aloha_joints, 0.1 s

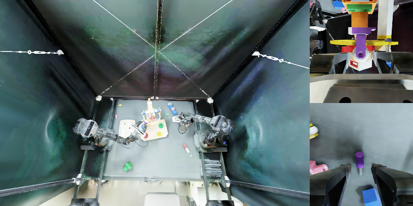R joints -36 0 42 -5 44 -127, 188 -234 34, 10 1 -100, -10 100 0, 29. L joints -13 -1 45 97 62 47, 112 73 202, 77 -59 -24, 61 79 -1, 38. Camera -218 19 1240, 44 -2 -90, 1 -100 2
[-0.226, -0.018, 0.787, 1.690, 1.084, 0.819, 0.62, -0.621, 0.002, 0.732, -0.084, 0.762, -2.217, 0.47]

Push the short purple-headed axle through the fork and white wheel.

[-0.226, -0.018, 0.787, 1.690, 1.084, 0.819, 0.63, -0.609, 0.024, 0.755, -0.086, 0.727, -2.205, 0.48]
